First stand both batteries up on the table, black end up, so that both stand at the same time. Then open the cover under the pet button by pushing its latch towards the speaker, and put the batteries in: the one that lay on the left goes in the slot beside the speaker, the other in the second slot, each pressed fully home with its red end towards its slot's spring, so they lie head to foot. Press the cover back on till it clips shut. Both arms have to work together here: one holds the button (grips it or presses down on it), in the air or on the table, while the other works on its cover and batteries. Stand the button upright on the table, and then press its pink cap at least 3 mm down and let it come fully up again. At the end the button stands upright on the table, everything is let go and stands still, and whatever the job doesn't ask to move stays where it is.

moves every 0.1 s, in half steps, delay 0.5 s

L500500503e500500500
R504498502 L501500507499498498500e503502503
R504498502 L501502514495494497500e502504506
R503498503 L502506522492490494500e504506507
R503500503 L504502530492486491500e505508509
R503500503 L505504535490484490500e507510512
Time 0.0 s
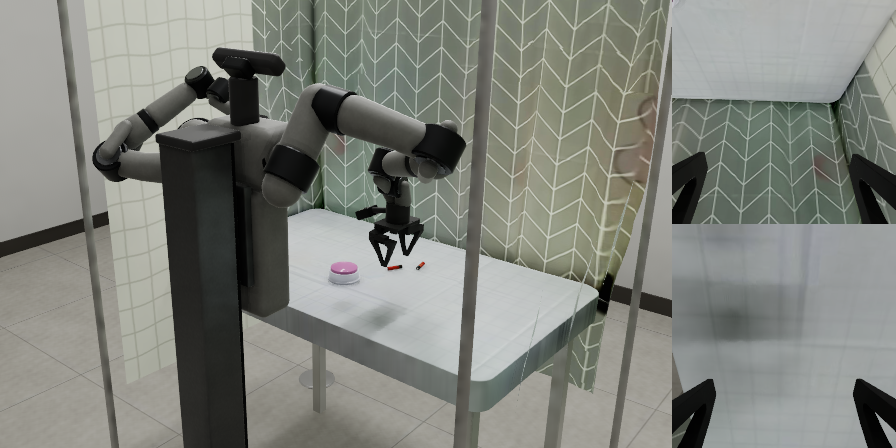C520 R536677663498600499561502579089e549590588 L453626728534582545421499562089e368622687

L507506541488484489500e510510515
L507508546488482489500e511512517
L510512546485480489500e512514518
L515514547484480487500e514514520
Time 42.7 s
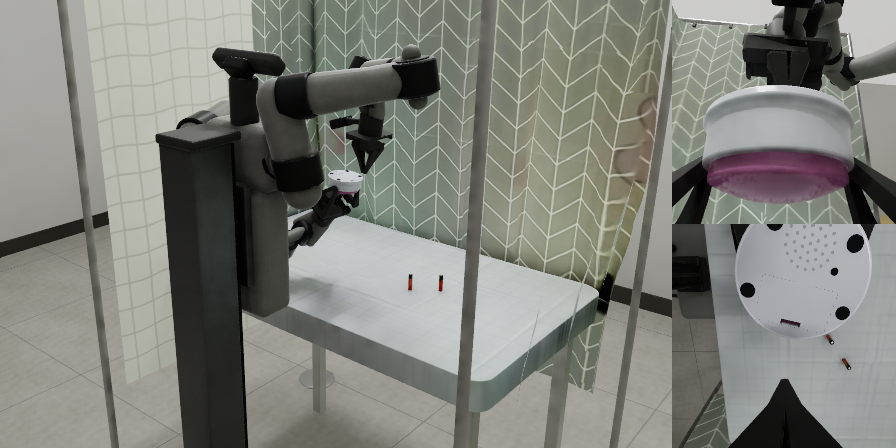C520 R517629682488599508566502575000e538559599 L508638693547423456431499428079e406647702

R497510503495526504500e496496524
R497506500497514503500e492490512
Le496506493
R499494506 Le496506493
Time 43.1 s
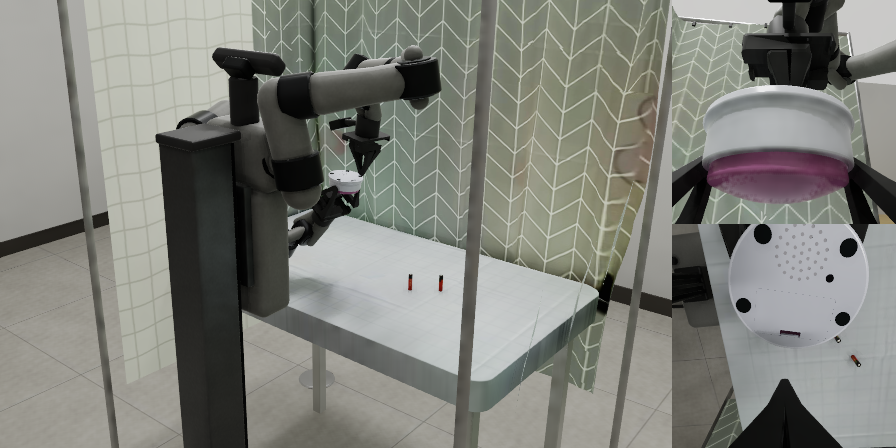C520 R515630683489599508574502568000e539559604 L508638693547423456430498428079e406647702

R498496504
R500496503 L499502493
hold
hold
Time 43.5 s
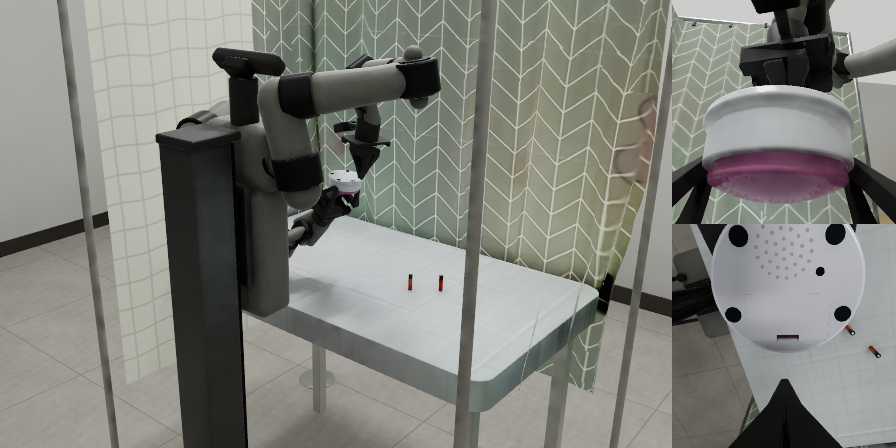C520 R515632683488599507581506558000e539560606 L508638694547424456430498428079e406647702

hold
hold
hold
hold
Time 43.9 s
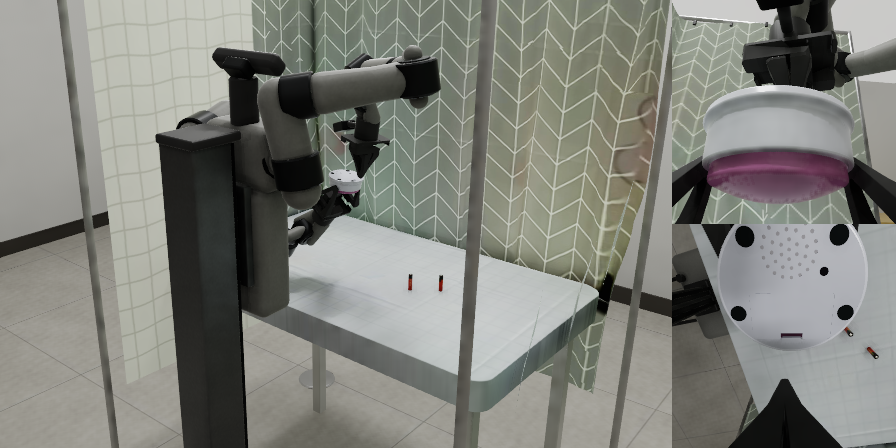C520 R515631683488599507581506558000e539560607 L508638694547424456430499428079e405647702

hold
hold
R495508507
R491514515
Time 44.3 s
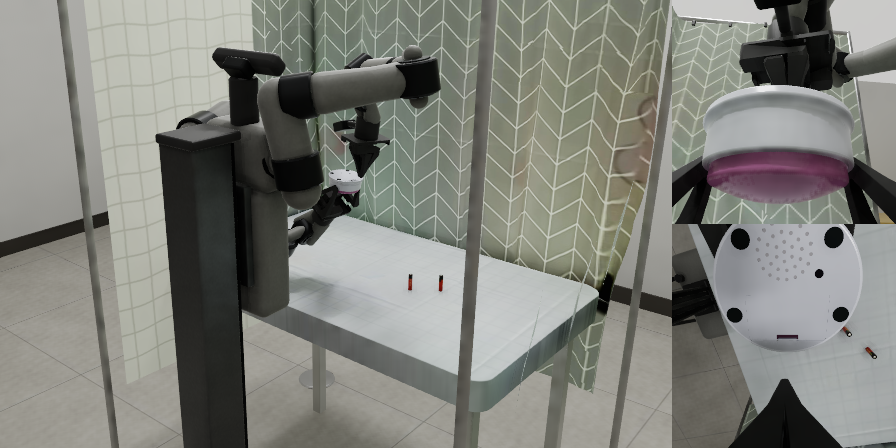C520 R515631683488599507581505559000e539560607 L508638694547424456430499428079e405647702

R490516516500498500500
R489516512e493496514
R494512505e489490506
R496510501
R497508503
R497514500
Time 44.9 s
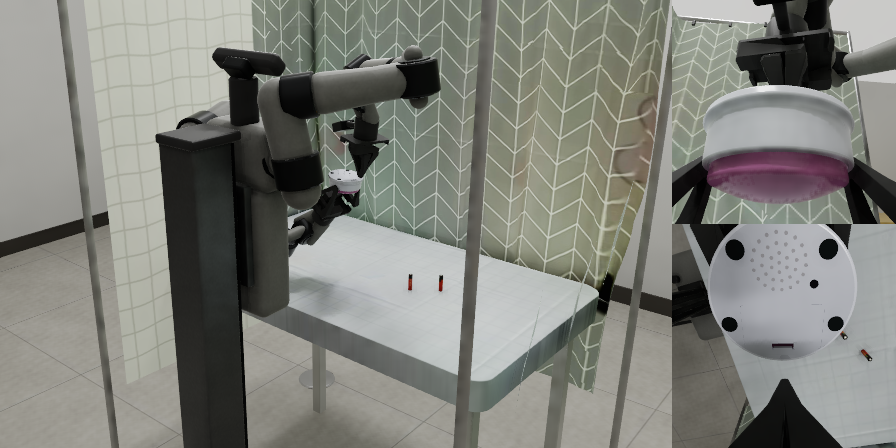C520 R514632686489599508580504559000e539560609 L508638694547424456430499428079e405647702

R497516500
R496510501
R495506504e491490505
R497504503e490490503
